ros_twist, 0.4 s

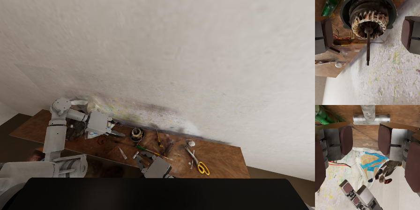R 332 145 54, 56 68 -47, -78 63 -1, 44. L 510 300 170, 14 -62 -77, 98 21 0, 102. Base. Camera 62 1 960, 69 0 -73, 0 -100 0

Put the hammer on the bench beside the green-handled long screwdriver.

right_twist: {linear: {x: -0.009, y: -0.004, z: 0.100}, angular: {x: 0.02, y: 0.01, z: 0.01}}
right_gripper: {position: 0.045}
left_twist: {linear: {x: 0.000, y: 0.000, z: 0.000}, angular: {x: 0.00, y: 0.00, z: 0.00}}
left_gripper: {position: 0.101}
cmd_vel: {linear: {x: 0.000, y: 0.000}, angular: {z: 0.000}}
